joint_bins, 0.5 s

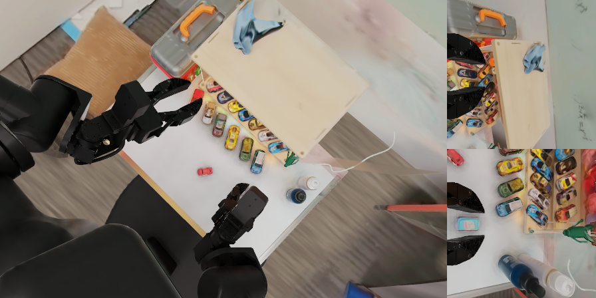R joints 10 -22 52 -101 -44 22 -52, 239 -33 57, 55 6 -84, 11 -99 0, 37. L joints 18 76 -54 -135 46 -15 54, 278 219 268, 83 -11 -55, -12 -99 2, 36. Camera 208 26 1097, 6 7 -100, 74 -67 -1

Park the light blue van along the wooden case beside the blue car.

126 132 129 141 132 122 134 105 128 128 128 128 128 128 128 90
